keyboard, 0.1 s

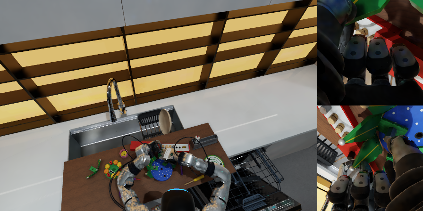R 39 890 332, -2 100 -2, 90 1 -43, 25, tips 13 -87 144, 10 -124 142, 12 -90 92, 28 -90 92, 44 -95 87. L 11 916 396, 69 64 -35, 5 44 90, 3, tips -4 104 130, -7 119 129, 0 97 84, 14 99 85, 28 102 82. Camera 1038, -1 78 63, 100 1 0

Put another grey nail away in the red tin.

R> a1 f3 w1 z4 L> x3
